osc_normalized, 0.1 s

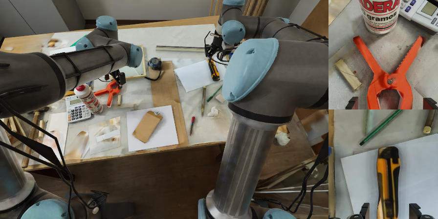R 730 -241 71, 0 0 -100, -15 99 0, 56. L 584 276 39, -21 15 -97, 58 82 0, 87. Camera 65 -13 766, 46 3 -89, 4 -100 -2

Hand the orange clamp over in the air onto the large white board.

[0.000, 0.000, 0.000, 0.000, 0.000, 0.000, -0.29, 0.001, 0.001, -0.009, 0.000, 0.000, 0.000, -0.99]
